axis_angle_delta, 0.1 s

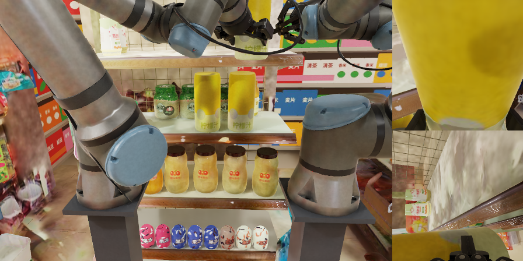R 307 -165 348, 45 81 -39, -9 -39 -92, 0. L 265 -97 325, 80 -35 -49, -40 -92 0, 87. Camera -574 -11 380, 93 8 -36, 7 -100 -2

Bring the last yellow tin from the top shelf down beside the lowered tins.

right position: -0.2 -0.4 -1.6; rotation: 0.47 0.08 0.88 0.9; gripper: 0.0
left position: -0.1 -0.6 -1.4; rotation: -0.23 -0.81 0.55 0.5; gripper: 4.8
